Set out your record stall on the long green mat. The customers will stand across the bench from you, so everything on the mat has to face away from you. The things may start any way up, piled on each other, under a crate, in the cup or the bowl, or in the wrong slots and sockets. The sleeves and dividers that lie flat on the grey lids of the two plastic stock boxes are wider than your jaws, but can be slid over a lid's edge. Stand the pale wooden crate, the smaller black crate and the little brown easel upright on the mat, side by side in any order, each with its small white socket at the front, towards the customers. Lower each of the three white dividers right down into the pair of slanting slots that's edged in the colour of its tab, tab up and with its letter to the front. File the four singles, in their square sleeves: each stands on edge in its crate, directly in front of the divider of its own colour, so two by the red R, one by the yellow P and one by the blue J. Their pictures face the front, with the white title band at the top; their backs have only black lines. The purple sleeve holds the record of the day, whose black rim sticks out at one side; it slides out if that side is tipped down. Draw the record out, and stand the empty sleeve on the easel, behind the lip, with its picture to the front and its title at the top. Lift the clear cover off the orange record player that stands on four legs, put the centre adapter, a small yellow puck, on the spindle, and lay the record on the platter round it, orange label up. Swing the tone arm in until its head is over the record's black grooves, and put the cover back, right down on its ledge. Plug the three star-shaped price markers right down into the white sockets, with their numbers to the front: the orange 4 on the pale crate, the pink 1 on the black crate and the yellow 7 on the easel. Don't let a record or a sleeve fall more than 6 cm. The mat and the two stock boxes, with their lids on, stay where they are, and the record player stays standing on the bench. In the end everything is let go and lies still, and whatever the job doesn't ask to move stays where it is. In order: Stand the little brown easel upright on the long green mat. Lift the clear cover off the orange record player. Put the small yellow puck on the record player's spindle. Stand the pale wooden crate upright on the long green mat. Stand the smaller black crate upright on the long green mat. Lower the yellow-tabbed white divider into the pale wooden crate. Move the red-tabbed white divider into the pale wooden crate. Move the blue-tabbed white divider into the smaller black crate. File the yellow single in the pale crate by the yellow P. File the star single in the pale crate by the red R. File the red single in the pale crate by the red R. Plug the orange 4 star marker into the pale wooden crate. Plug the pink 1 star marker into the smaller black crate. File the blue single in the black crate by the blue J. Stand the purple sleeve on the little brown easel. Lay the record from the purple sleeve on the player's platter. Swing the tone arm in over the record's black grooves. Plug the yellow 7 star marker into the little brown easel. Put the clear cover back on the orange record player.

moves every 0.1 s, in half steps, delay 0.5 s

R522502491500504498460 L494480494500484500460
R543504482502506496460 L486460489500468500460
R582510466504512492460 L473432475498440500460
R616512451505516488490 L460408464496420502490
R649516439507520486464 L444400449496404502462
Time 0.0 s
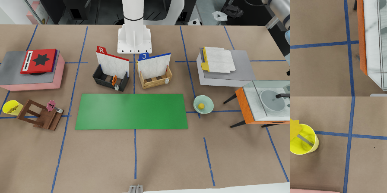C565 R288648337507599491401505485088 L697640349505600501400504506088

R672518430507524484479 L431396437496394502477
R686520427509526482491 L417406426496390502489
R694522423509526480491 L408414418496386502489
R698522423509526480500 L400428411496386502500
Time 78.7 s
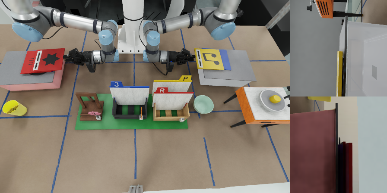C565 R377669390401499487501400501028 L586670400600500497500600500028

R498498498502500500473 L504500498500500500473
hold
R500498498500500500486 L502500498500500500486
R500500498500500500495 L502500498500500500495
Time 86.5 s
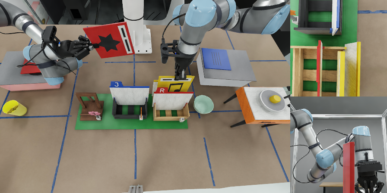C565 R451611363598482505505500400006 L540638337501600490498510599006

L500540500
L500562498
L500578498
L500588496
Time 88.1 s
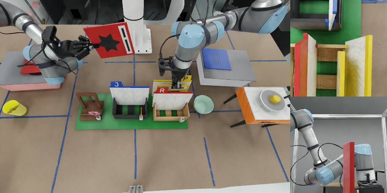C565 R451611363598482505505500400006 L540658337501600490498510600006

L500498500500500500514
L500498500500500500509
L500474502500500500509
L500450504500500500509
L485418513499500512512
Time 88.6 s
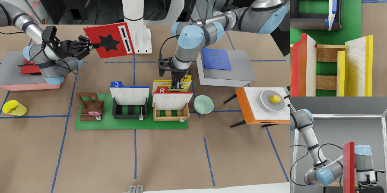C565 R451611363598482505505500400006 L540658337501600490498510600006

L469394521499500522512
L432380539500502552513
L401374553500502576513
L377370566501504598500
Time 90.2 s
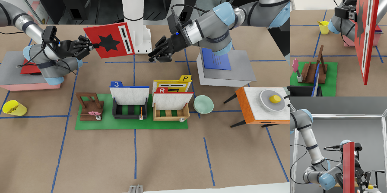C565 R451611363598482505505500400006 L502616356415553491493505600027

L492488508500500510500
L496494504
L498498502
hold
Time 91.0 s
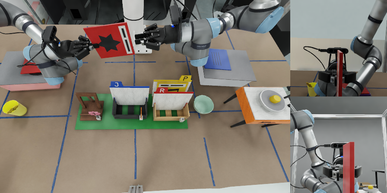C565 R451611363598482505505500400006 L490604365402517494494501600027

L458512496500500502500
L440514495
L432512497
L446510497
L462506498
L480502499500500500473
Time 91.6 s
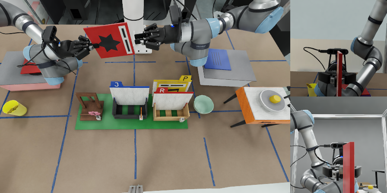C565 R451611363598482505505500400006 L489604365402516494494501600027

L492500500500500500473
L496500500500500500473
hold
L500500500500500500486
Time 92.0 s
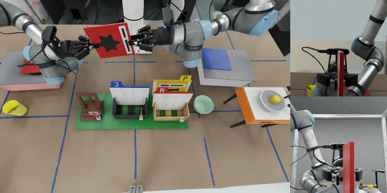C565 R451611363598482505505500400006 L481606364401515494494501600027

L500498500500500500495
L500498500500500500495
R500500500500500500518 L500498500500500500495
R500500500500500500518
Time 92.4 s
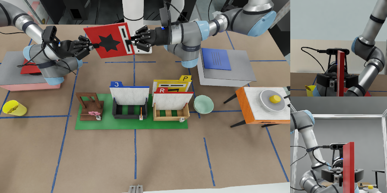C565 R451611363598482505505500400006 L480606364401515494494501600006

R500500500500500500518
R498500500500500500518
R476504499500500500508
R456508498
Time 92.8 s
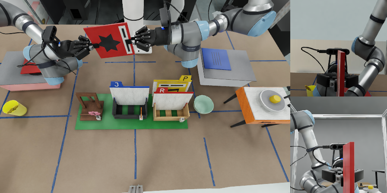C565 R451611363598482505505500400006 L480606364401515494494501600006

R420514500506498508525 L519488485494488490495
R394520501513498517524 L537480472487476477495
R359528511530498537524 L569468445476460459495
R331532522545498554524 L596460424469448440495
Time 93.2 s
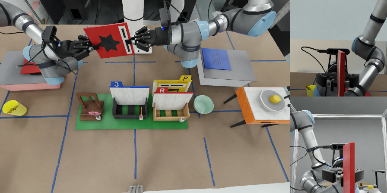C565 R451611363598482505505500400024 L480606364401515494494501600006

R310540529557502569511 L621464408464444424495
R296546534566506579500 L637470398462446410495
R288552538570512583500 L651488393469452398495
R284556540572518586500 L659502391473460391495
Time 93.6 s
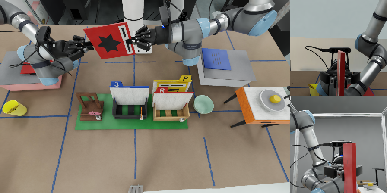C565 R441613363599486505506503400037 L482604362403520488488504599006

R284560540572526588500 L665526392487470385495
R284564542570532587500 L667544392498480384495
R284570542566538587500 L665566394517490385495
R284572544564544585500 L663584398533498387495
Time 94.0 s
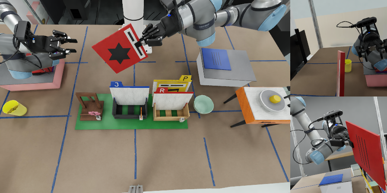C565 R418618366599514505501528404048 L495600351419545462471525592006

R288576544560550585500 L655600403555504400495
R290578544556554583500 L648614409570508413495
R292582544550558582500 L624610426571506435495
R292588544546562582500 L599604441566504455495
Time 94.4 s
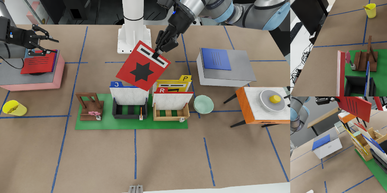C565 R393626370588548504476550416048 L514605337454574451477543587006

R292592544538566584500 L568590461549502472495
R292598544534568584500 L545580474533502486495
R310590541526564577500 L527556485518500493495
R332580538521556569500 L516538491510500496495
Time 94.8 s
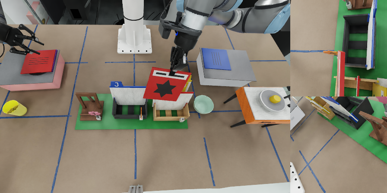C565 R368635374566575502442552438048 L532618325489595471494529596006

R366564532513546555500 L508520494
R395550525510536545500 L506510496
R429534517507524528500 L504504498
R455520512503516518500 L502502498
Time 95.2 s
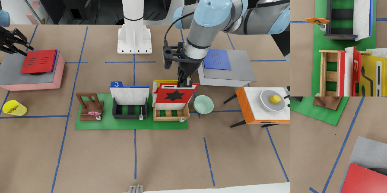C565 R344646378538593500413536465048 L540629321500599490498510599006

R476512507502508510500
R488506503502504504500
R494504504
R496502502
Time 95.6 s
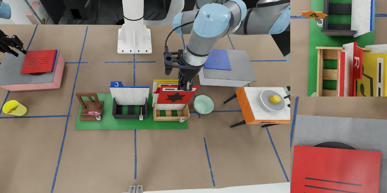C565 R329654382516599501403516483048 L540631321500600492498508600006

hold
hold
hold
hold
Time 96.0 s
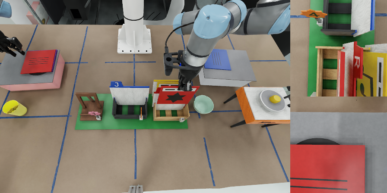C565 R326655382513599501402513487048 L541631320500600492498508600006

hold
hold
hold
R500518498 L500512500
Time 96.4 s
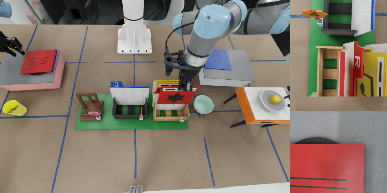C565 R326656382513599502402513487048 L541631320500600492498508600006

R498536498 L498524500
R498558498 L500532500
R496574498 L500540500
R496572498 L502536502
R496564500 L502532502
R498552500 L502528502
R498542500 L502526502
R500530500 L502522502
R500520500 L502516502
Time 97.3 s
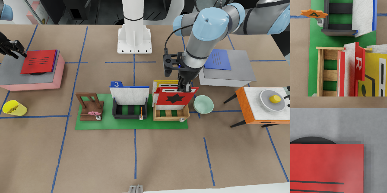C565 R325662382513599502402513487048 L540634320500600492498508600006

R510510500 L502512502
R520506501 L502510502
R538502504 L502508502
R556500507 L502508502
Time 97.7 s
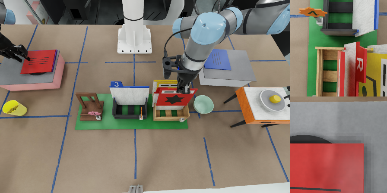C565 R325668382513599502402513487048 L540636320500600492498508600006

R570500507 L502506502
R578500510 L502504502
R576500510
R574498510
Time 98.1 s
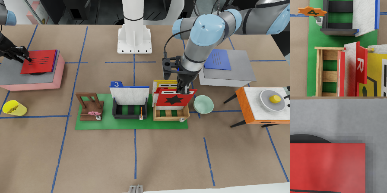C565 R326670383513599502402513487048 L540637320500600492498508600006

R556498507
R538498504
R522500501
R512500501
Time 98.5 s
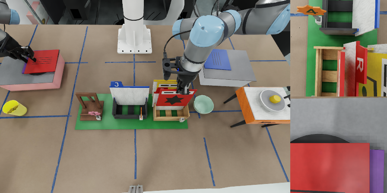C565 R334670384513599502402513487048 L540638320500600492498508600006

R506500500
hold
hold
hold
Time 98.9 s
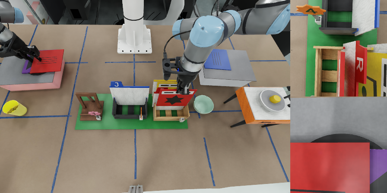C565 R340670384513599502402513487048 L541638320500600492498508600006

R496500500
R496500500
R496500500
hold
